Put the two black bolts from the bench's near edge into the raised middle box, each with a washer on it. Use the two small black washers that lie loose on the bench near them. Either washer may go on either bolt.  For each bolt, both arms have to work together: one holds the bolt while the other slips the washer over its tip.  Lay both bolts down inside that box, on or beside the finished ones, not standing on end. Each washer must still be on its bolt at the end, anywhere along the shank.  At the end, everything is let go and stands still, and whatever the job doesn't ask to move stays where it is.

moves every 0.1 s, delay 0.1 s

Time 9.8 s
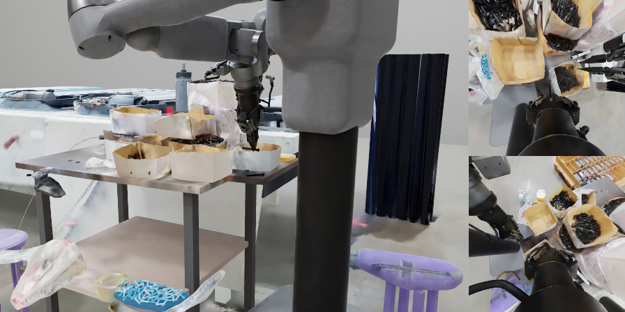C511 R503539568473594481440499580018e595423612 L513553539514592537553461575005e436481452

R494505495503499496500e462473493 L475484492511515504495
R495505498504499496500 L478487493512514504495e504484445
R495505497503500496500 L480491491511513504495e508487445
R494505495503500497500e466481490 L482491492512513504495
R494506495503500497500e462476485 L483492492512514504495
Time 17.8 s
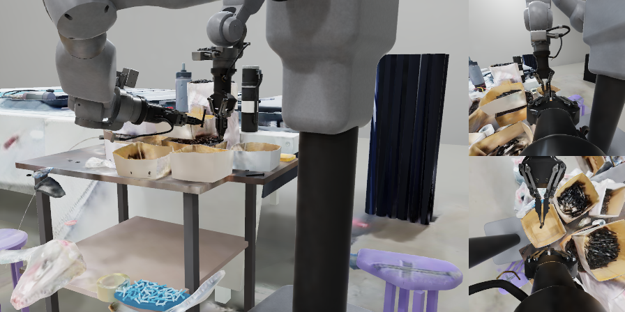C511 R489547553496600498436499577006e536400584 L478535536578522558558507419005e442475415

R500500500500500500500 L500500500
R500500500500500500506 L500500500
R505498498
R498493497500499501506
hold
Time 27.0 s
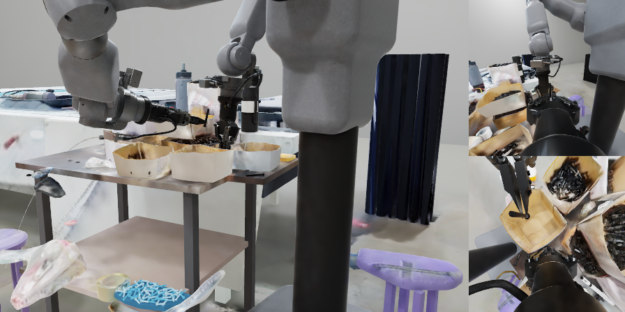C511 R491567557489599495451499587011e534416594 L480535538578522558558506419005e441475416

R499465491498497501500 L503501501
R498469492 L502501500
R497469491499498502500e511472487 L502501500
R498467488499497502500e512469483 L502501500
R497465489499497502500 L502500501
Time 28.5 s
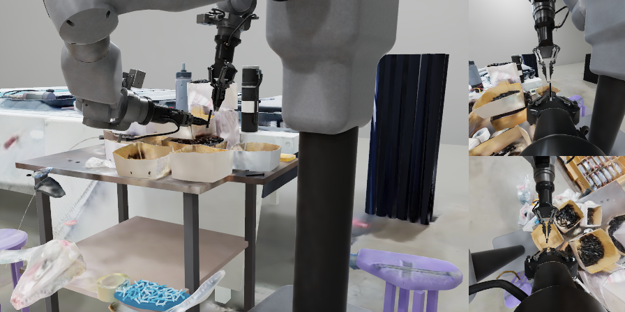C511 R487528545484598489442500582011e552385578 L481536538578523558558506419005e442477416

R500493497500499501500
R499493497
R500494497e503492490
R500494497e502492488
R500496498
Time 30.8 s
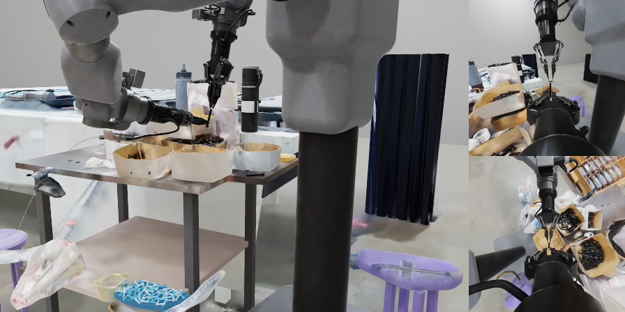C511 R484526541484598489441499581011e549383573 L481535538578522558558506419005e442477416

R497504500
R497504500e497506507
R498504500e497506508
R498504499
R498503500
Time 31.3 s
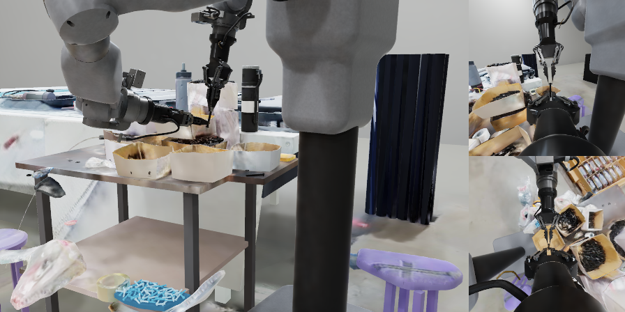C511 R483528541484598489441499581011e548385575 L481535538578523558558506419005e442477416

hold
hold
hold
R498502500
R498504500
R498505500
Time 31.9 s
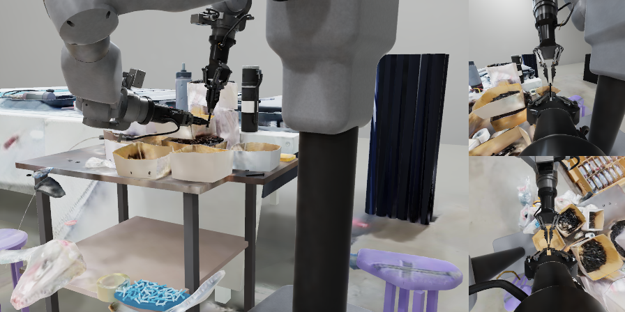C511 R483529540484598489441499581011e547386575 L481535538579523558558506419005e442477416

R498505500
R498503500
Re500503505
Re501503505
hold
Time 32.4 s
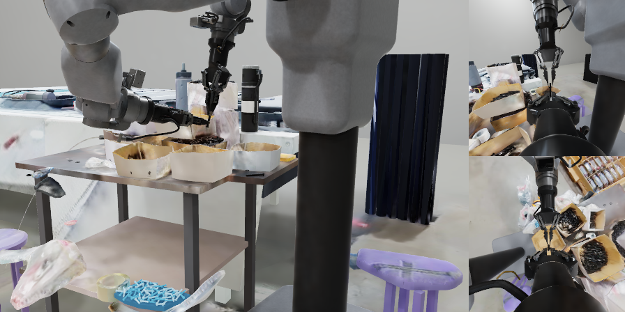C511 R482530540484598489441499581011e545387576 L481535538578522558558506419005e442477416

hold
hold
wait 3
R501499501499499500514
R502499502499499500507
R510494508
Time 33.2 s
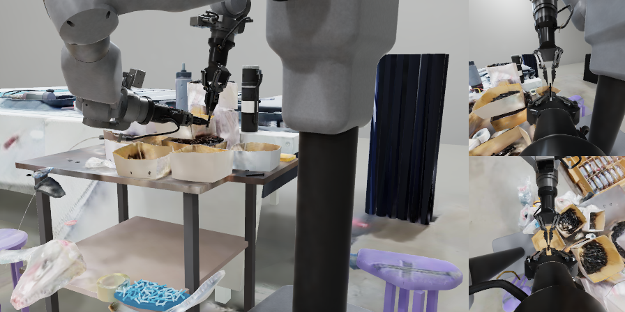C511 R482530541483598488441499581016e547387577 L481535538578522558558506419005e442477416

R519489515
R526490520 L493495507496497504496
R530494522 L487490515491495508496
R526496517e524488496 L487485514493497508496
R516506507502497498500e501491488 L486484517492496509496
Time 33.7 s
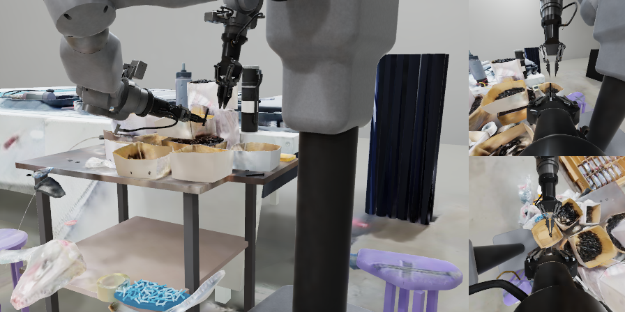C511 R492526549483598488441500581018e558385581 L478534542574532559561503421005e441474416

R510515503504493497500 L482487521488494510496
R509522499504491497500 L482485524487494512496
R509523499504491497500 L484487526487495512496
R510523500505490496500 L487489525487495512496e490492525
R510523500505490496500 L486491525487495513496e490493529
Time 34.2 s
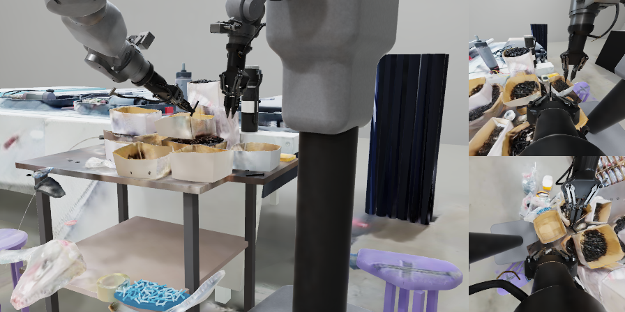C511 R496534551488599493430497572018e552385578 L469529552559559555570497428005e437466423

R508523500505490496500 L487491526488495512496
R508523499504490496500e477517504 L488493526488495512496
R508523500504490496500e479519508 L487497525487494512496
R508523499504491497500 L488500524486494512496
R508523499505490497500 L488504524486494512496e497428558
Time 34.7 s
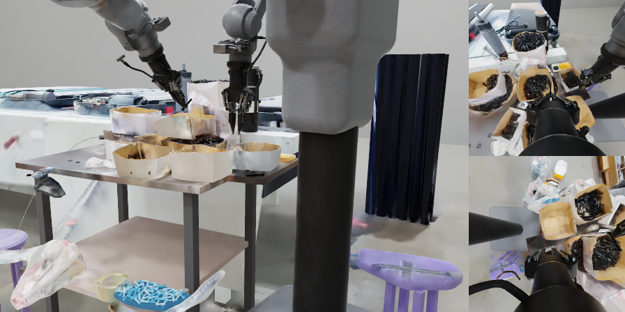C511 R500545551495600500419496558018e540392578 L463527564539581544578497437005e433458442

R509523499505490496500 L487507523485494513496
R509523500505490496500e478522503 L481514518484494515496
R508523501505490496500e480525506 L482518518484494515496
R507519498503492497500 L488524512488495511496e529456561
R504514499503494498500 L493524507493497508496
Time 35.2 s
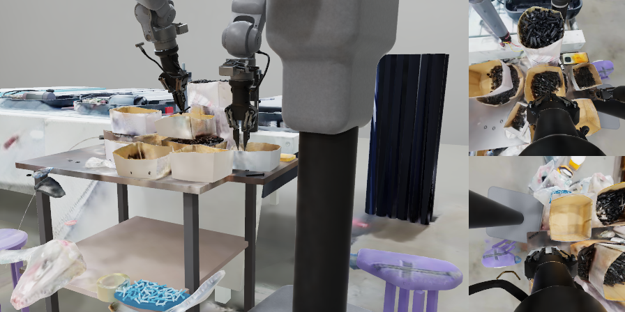C511 R504557551501600509409497542018e529401577 L460532576518595525584498446004e439426473

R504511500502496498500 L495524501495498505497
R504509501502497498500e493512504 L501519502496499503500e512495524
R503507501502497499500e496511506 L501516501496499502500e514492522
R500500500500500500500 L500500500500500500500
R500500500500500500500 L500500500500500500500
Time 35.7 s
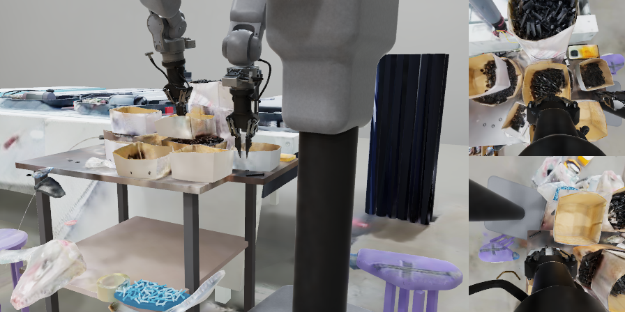C511 R505561551502599512407498536018e524406577 L460540578512598519586499448000e446421487

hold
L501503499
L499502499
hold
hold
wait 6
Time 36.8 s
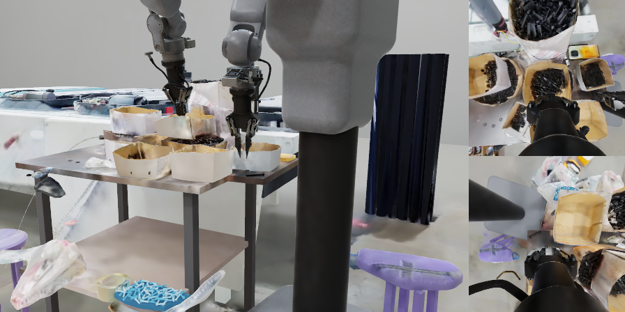C511 R505561551502599512407498536018e524406577 L460540578512598519586499449000e447420488

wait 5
L499501499498508501517
L498501499496515503517
L496501500496517504515
L495500501496518504500
L495500500498510503500e510494511
L497498502
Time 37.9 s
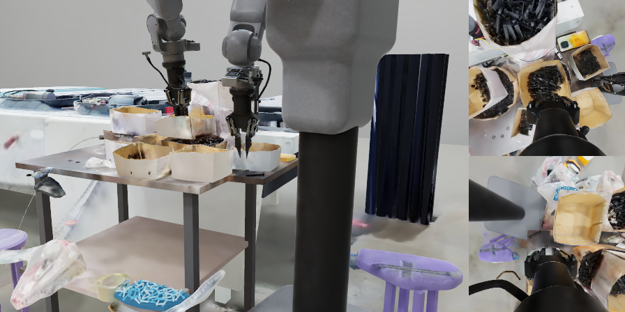C511 R505561551502599512407498536018e524406577 L460542577511599509570498429017e451419494

L498498500
hold
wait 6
L503501504499501501500
L505503507499502501500
L506504508499503501500
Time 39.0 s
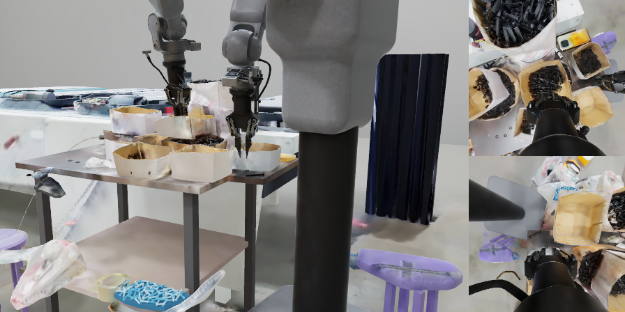C511 R505561551502599512407498536018e524406577 L460542578510599509569500428017e453418496

L505505506
L505506505
L504506503e496510502
L503506502e495510500
L503507502
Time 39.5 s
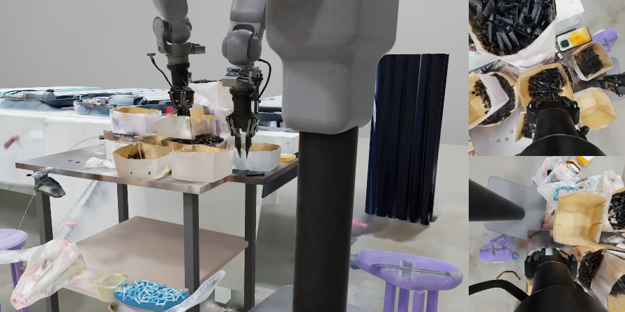C511 R505561551502599512407498536018e524406577 L462544580509599507567500426017e454420499

L501505501
L500503500
L500503499
L500503500
L500503500
L501503499
L501503499
L501503499
L501503499
L500503499
L500503499
L501503499
L501503499
L501503499500500500483
L501503499500500500483
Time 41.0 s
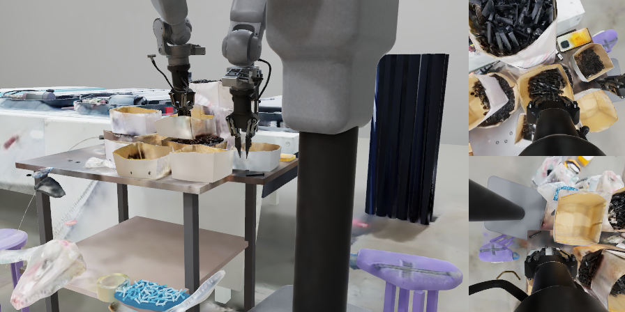C511 R505561551502599512407498536018e524406577 L462545581509599508567500426014e453421499

L501502499499500500490
L501502499499500500490
L501502499500500500490
L500502499
L501502499
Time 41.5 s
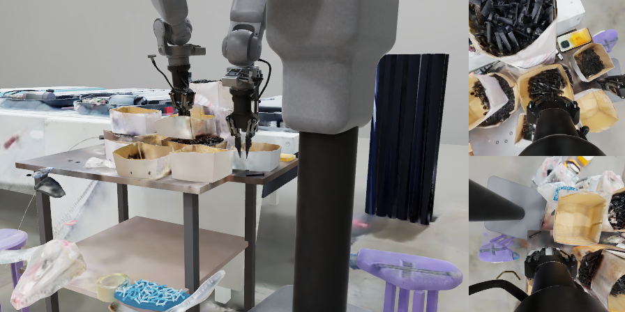C511 R505561551502599512407498536018e524406577 L462545581509599508568500426010e453421499

L501502499
L500502499
L500502499
L501502499
L501502499
L500502499
L501502499
L501502499
L500502499
L500502499
L501500500499500500514
L502497500499500500506
L504498503
L506500505
